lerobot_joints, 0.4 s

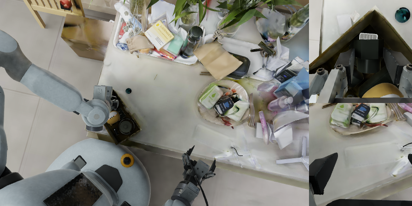R joints -92 78 31 117 5 -30 -7, 412 -216 140, 79 12 -59, 16 -99 2, 98. L joints 7 -38 77 -116 -129 -29 -71, 300 230 58, 22 18 -96, 61 -79 -1, 42. Camera 324 -27 1220, 9 9 -99, 69 -73 -1
{"right_j1.pos": -92.2, "right_j2.pos": 78.4, "right_j3.pos": 30.9, "right_j4.pos": 116.6, "right_j5.pos": 4.8, "right_j6.pos": -30.5, "right_j7.pos": -6.7, "right_grip.pos": 100, "left_j1.pos": 6.6, "left_j2.pos": -38.0, "left_j3.pos": 77.3, "left_j4.pos": -115.8, "left_j5.pos": -128.5, "left_j6.pos": -28.9, "left_j7.pos": -70.8, "left_grip.pos": 42}

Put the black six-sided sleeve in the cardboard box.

{"right_j1.pos": -92.2, "right_j2.pos": 78.4, "right_j3.pos": 30.9, "right_j4.pos": 116.6, "right_j5.pos": 4.8, "right_j6.pos": -30.5, "right_j7.pos": -6.7, "right_grip.pos": 100, "left_j1.pos": 4.8, "left_j2.pos": -36.4, "left_j3.pos": 76.7, "left_j4.pos": -118.9, "left_j5.pos": -128.9, "left_j6.pos": -28.5, "left_j7.pos": -73.1, "left_grip.pos": 58}
